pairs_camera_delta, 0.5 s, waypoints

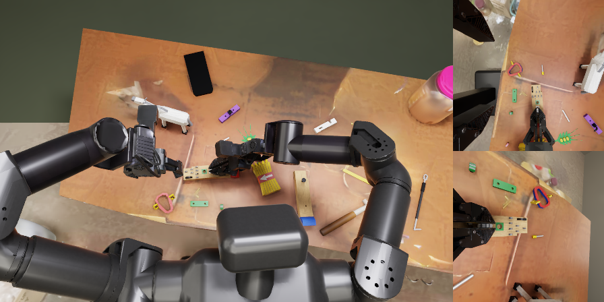R -45 64 1301, -63 30 71, -9 -94 32, 6. L -194 70 1056, -2 32 95, 100 0 2, 103. Camera 1315, 1 -32 -95

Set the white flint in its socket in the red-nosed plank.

R: position x=-1 y=+2 z=+3 rotation rx=+0.6 ry=+3.7 rz=-1.1 grip=-6 | L: position x=+0 y=+0 z=+0
